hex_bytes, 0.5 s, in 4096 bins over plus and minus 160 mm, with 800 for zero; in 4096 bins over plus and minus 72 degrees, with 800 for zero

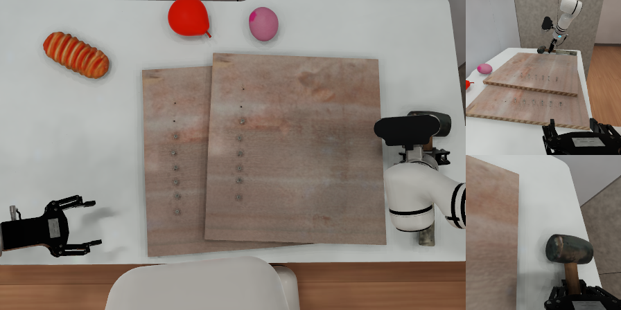R 422 851 199, 49 78 38, 86 -50 -9, 24. L -220 757 49, 84 52 19, 22 0 -98, 63. Camera 881, 3 98 22, 100 -3 0

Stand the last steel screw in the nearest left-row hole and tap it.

8067F2800800800800FFF800800800800800800002
